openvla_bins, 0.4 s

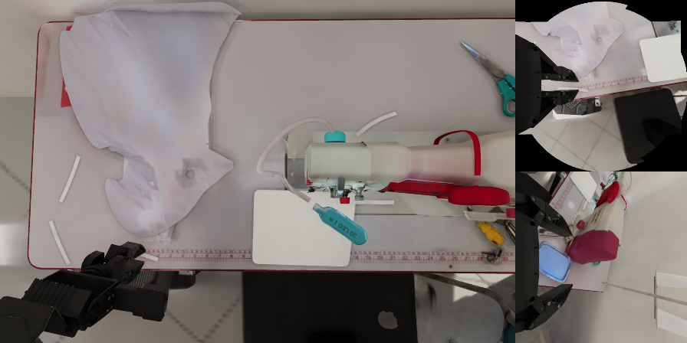R 653 90 623, -30 -69 66, 93 -37 2, 108. L -237 168 789, 13 -6 99, -16 98 8, 21. Camera 850, -3 -7 -100

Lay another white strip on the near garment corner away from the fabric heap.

128 128 128 128 128 128 255 122 129 129 128 127 134 52
